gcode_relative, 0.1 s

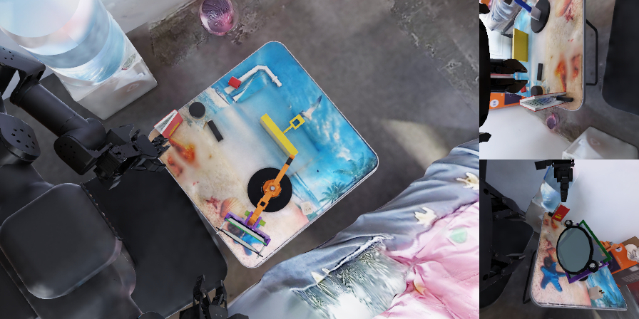R 127 -247 149, 50 71 -49, 37 -69 -62, 59. L 265 145 163, 59 -5 -81, 4 100 -4, 12. Camera 313 -153 1497, 7 9 -99, 78 -62 0

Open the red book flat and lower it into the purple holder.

T1 G91 G1 X0.0 Y0.0 Z0.0 A0.0 B0.0 C0.0 S59.9
T2 G91 G1 X0.2 Y1.0 Z-0.4 A0.0 B0.1 C0.3 S12.7
